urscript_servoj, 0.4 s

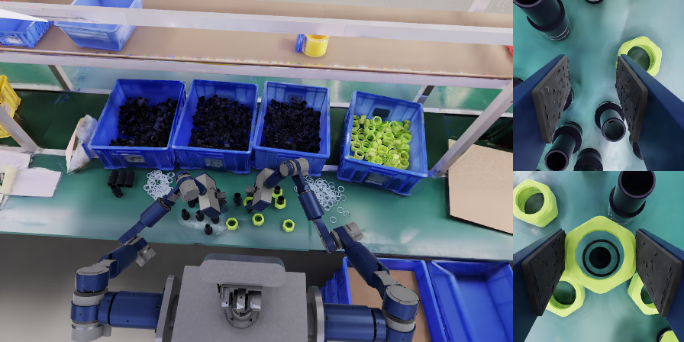R joints -41 101 67 -56 31 91 -56, 493 14 88, 4 41 -91, 100 -8 0, 47. L joints -122 -87 135 -100 -36 96 18, 463 120 86, 12 -39 -91, -96 -27 -1, 32. Camera -110 -19 1246, 55 1 -84, 5 -100 3
servoj([-0.7177, 1.7687, 1.1645, -0.9781, 0.5488, 1.5936, -0.9702]) # right
rq_move(115) # right
servoj([-2.1342, -1.5213, 2.3547, -1.7393, -0.6210, 1.6789, 0.3182]) # left
rq_move(159) # left

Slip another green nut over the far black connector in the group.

servoj([-0.7202, 1.7683, 1.1640, -0.9744, 0.5471, 1.5885, -0.9718]) # right
rq_move(132) # right
servoj([-2.1175, -1.5322, 2.3900, -1.7512, -0.6264, 1.6773, 0.3497]) # left
rq_move(90) # left
